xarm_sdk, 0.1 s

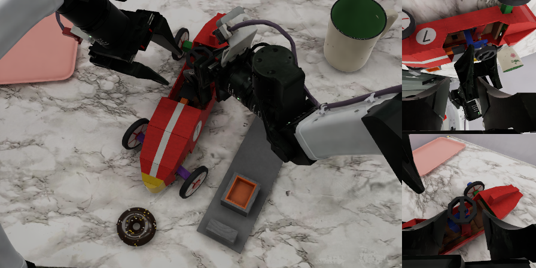R 414 43 96, 72 68 -15, 68 -73 -5, 64. L 370 101 156, 7 -42 -91, 90 -37 24, 48. Camera 1 -1 697, 41 6 -91, 4 -100 -5
right.set_servo_cartesian([414.0, 43.0, 96.3, -162.0, -81.1, 25.1])
right.set_gripper_position(621)
left.set_servo_cartesian([369.5, 100.9, 156.2, 165.2, 20.5, 62.2])
left.set_gripper_position(474)

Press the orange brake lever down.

right.set_servo_cartesian([414.0, 41.7, 115.8, -163.3, -83.9, 26.9])
left.set_servo_cartesian([358.3, 116.5, 219.6, 162.6, 20.7, 60.3])
left.set_gripper_position(537)
